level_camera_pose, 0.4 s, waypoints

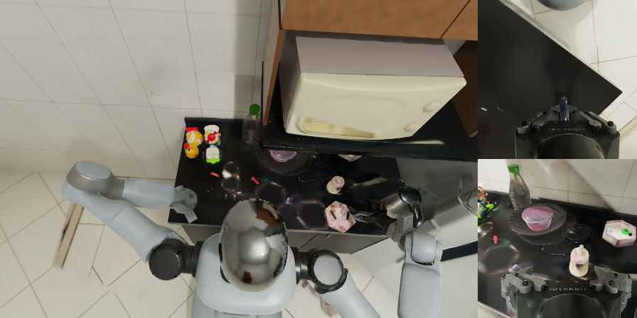R 518 1022 377, -28 61 74, 94 3 33, 102. L -242 1248 428, -16 96 25, -84 0 -55, 12. Camera 1262, 2 87 49, 100 -2 0
R630755344472561574594503533102 L439812357484596525416500445012

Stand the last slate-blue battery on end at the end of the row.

L439807357484596525416500445000
